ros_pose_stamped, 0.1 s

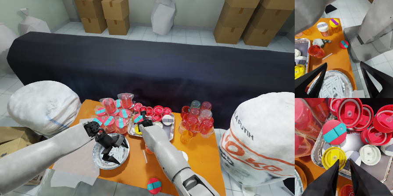R 645 87 96, 49 10 -86, 19 -98 -1, 28. L 389 193 255, -35 -65 -67, -92 37 13, 89. Base. Camera 158 60 965, 66 1 -75, 0 -100 0
right_pose: {position: {x: 0.6449, y: 0.0867, z: 0.0964}, orientation: {x: -0.961, y: -0.092, z: -0.259, w: 0.029}}
right_gripper: {position: 0.0279}
left_pose: {position: {x: 0.3887, y: 0.1929, z: 0.2549}, orientation: {x: 0.534, y: -0.742, z: 0.178, w: 0.364}}
left_gripper: {position: 0.0888}
base: {forward: 0.0000, left: 0.0000, turn_left: 0.000}

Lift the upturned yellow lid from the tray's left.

right_pose: {position: {x: 0.6446, y: 0.0856, z: 0.0944}, orientation: {x: -0.961, y: -0.092, z: -0.258, w: 0.028}}
right_gripper: {position: 0.0277}
left_pose: {position: {x: 0.3887, y: 0.1938, z: 0.2548}, orientation: {x: 0.535, y: -0.742, z: 0.177, w: 0.363}}
left_gripper: {position: 0.0900}
